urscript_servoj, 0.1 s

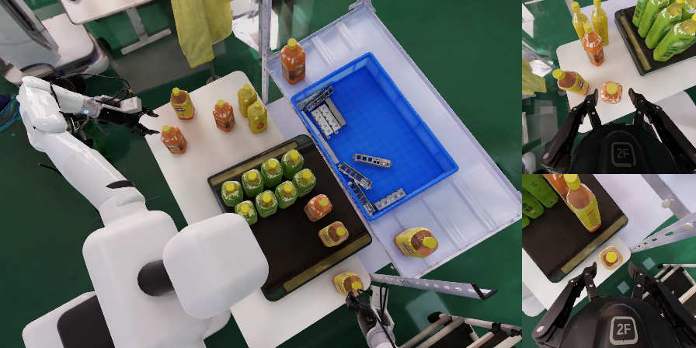R joints 130 -54 -177 45 -163 57 177, 503 -320 263, 26 34 -91, 79 -61 0, 65. L joints -128 -21 148 -16 10 94 31, 116 591 267, 62 -20 -76, -31 -95 -1, 66. Camera 235 -75 1446, 13 24 -96, 89 -46 0
servoj([2.2718, -0.9472, -3.0901, 0.7862, -2.8507, 1.0001, 3.0817]) # right
rq_move(80) # right
servoj([-2.2298, -0.3696, 2.5874, -0.2767, 0.1781, 1.6398, 0.5325]) # left
rq_move(77) # left

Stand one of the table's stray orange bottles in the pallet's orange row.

rq_move(78) # right
servoj([-2.2224, -0.3716, 2.5871, -0.2791, 0.1806, 1.6368, 0.5320]) # left
rq_move(76) # left
